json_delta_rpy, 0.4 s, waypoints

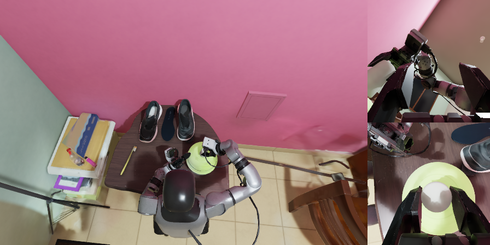R 288 -113 199, 15 63 -76, 97 -24 -2, 35. L 244 -18 225, 15 -57 81, -65 56 51, 59. Camera -105 9 1205, 49 -1 -87, 2 -100 2

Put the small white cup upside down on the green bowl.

{"right": {"position": {"x": 5.5, "y": -3.8, "z": -7.0}, "rotation": {"roll": -1.3, "pitch": 0.3, "yaw": -1.6}, "grip": 0.27}, "left": {"position": {"x": 0.2, "y": 0.0, "z": -0.1}}}
